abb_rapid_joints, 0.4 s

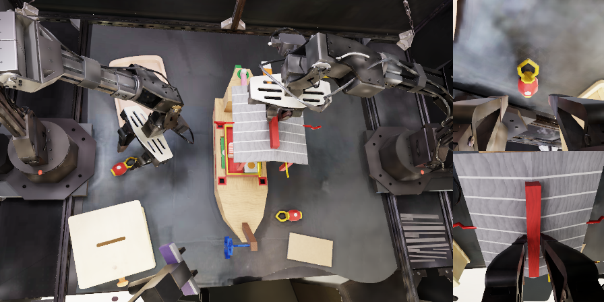R joints -5 18 -29 0 101 88, 22 -24 256, 1 -1 -100, -2 -100 1, 14. L joints 10 3 41 -12 76 -17, -10 286 57, -30 43 -85, -83 -56 1, 44. Camera -255 197 861, 31 -18 -93, -4 -98 18
T_ROB_R: MoveAbsJ [-4.9,18.5,-29.3,0.4,100.9,87.8], vmax, fine, tool0;
T_ROB_R: g_MoveTo 14.0;
T_ROB_L: MoveAbsJ [10.4,3.5,41.1,-12.1,75.6,-17.3], vmax, fine, tool0;
T_ROB_L: g_MoveTo 44.1;

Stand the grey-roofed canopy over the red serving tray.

T_ROB_R: MoveAbsJ [-3.4,20.9,-30.7,0.0,98.5,89.2], vmax, fine, tool0;
T_ROB_R: g_MoveTo 0.0;
T_ROB_L: g_MoveTo 44.7;
